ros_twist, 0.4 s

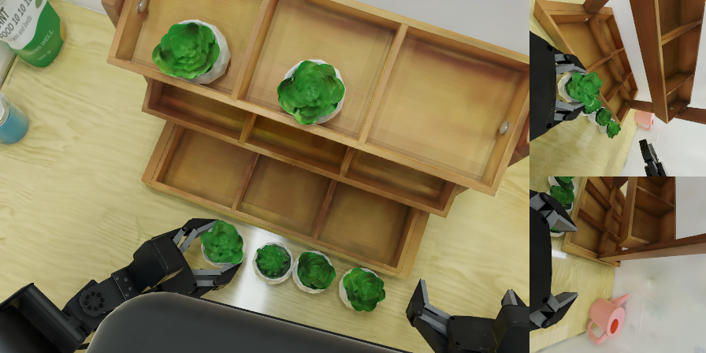R 256 -224 146, 79 14 -59, 15 -99 -3, 107. L 225 98 94, 61 -59 -53, -69 -72 0, 58. Camera 154 16 906, 22 6 -97, 26 -97 0

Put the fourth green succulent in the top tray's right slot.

right_twist: {linear: {x: 0.000, y: 0.000, z: 0.000}, angular: {x: 0.00, y: 0.00, z: 0.00}}
right_gripper: {position: 0.107}
left_twist: {linear: {x: -0.001, y: 0.001, z: -0.001}, angular: {x: 0.00, y: 0.00, z: 0.00}}
left_gripper: {position: 0.045}
